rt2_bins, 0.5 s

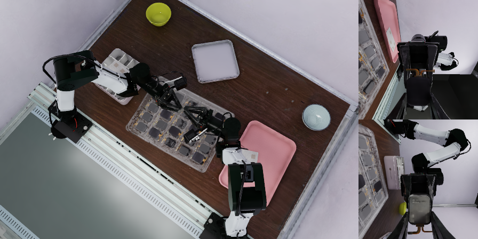R 268 -11 167, -10 100 0, 0 0 100, 33. L 257 19 167, -8 -100 0, 1 0 100, 33. Camera -17 -179 1175, 23 16 -96, 58 -81 0

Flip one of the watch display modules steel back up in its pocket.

0 127 127 129 129 126 128 183 128 128 129 128 126 127 129
